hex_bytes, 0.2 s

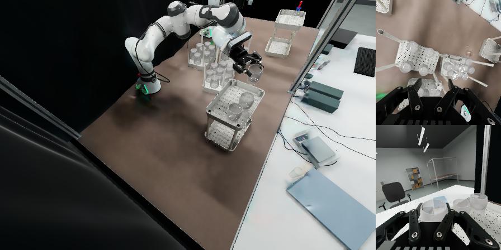R 303 476 641, 48 16 -86, -87 18 -45, 68. L 317 536 1284, -9 96 -27, -28 -28 -92, 79. Camera 861, -6 82 57, 100 7 0

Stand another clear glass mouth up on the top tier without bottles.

7A0926922763879665AE86C86899C6A3382A7B3194
